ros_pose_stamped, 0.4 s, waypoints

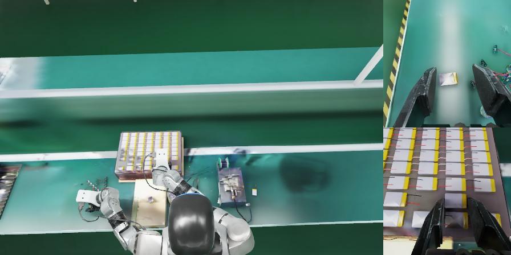R 364 124 105, 70 -1 -71, -1 -100 1, 28. L 202 467 41, -1 76 -65, 100 0 -2, 43. Camera -99 0 1066, 56 0 -83, -2 -100 -2
right_pose: {position: {x: 0.3637, y: 0.1245, z: 0.1049}, orientation: {x: 0.926, y: -0.002, z: 0.378, w: 0.005}}
right_gripper: {position: 0.0280}
left_pose: {position: {x: 0.2015, y: 0.4674, z: 0.0414}, orientation: {x: -0.642, y: -0.640, z: -0.292, w: 0.304}}
left_gripper: {position: 0.0428}

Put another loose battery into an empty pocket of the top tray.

right_pose: {position: {x: 0.3638, y: 0.1234, z: 0.1036}, orientation: {x: 0.926, y: -0.004, z: 0.378, w: 0.006}}
right_gripper: {position: 0.0191}
left_pose: {position: {x: 0.2013, y: 0.4676, z: 0.0416}, orientation: {x: -0.642, y: -0.640, z: -0.292, w: 0.304}}
left_gripper: {position: 0.0429}
